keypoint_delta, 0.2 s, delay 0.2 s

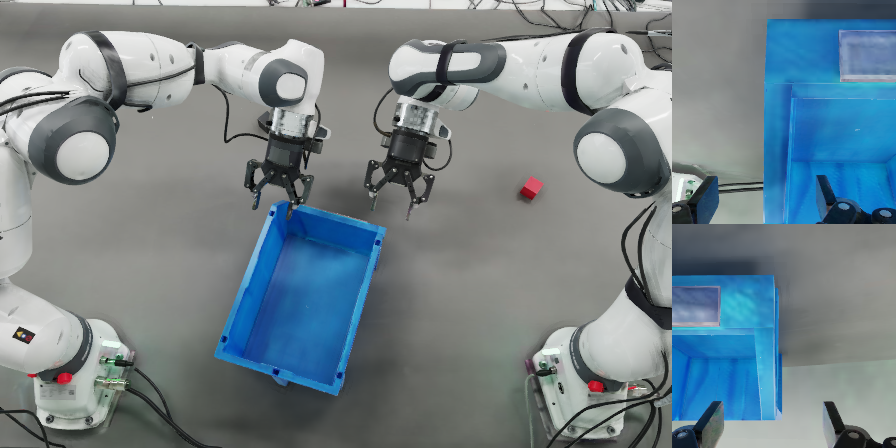R 111 1023 467, -24 50 -83, 96 0 -28, 70. L -143 1042 479, -24 65 -72, 96 4 -28, 70. Camera 1174, 0 92 40, 100 0 0

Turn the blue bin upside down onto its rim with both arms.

R496500495495498503494498499 L518526530497460471489467478
